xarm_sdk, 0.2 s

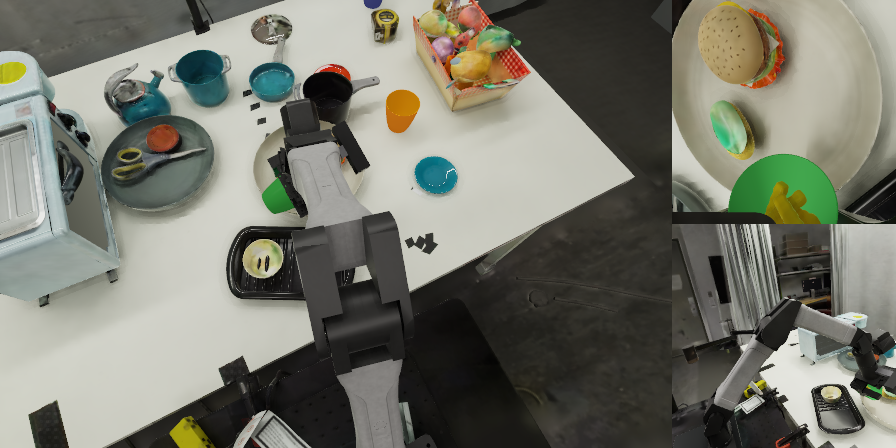R 522 -82 86, 38 -7 -92, -93 -8 -37, 72. Camera 149 0 758, 36 -18 -91, -46 -89 0
arm.set_servo_cartesian([521.7, -81.7, 86.0, -158.2, -5.5, -87.2])
arm.set_gripper_position(825)

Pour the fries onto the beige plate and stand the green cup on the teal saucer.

arm.set_servo_cartesian([522.0, -84.1, 83.5, -155.7, 13.0, -85.8])
arm.set_gripper_position(642)
